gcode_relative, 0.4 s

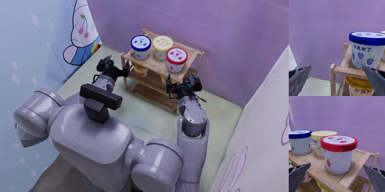R 441 -109 353, 86 50 -13, 50 -86 0, 81. L 426 177 325, 97 19 -14, 19 -98 1, 82. Camera -184 -242 1107, 51 24 -83, 43 -90 0

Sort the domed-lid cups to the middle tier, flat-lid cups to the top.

T1 G91 G1 X-0.4 Y-0.7 Z-0.3 A0.0 B0.0 C0.0 S82.6
T2 G91 G1 X0.0 Y0.0 Z0.0 A0.0 B0.0 C0.0 S82.6
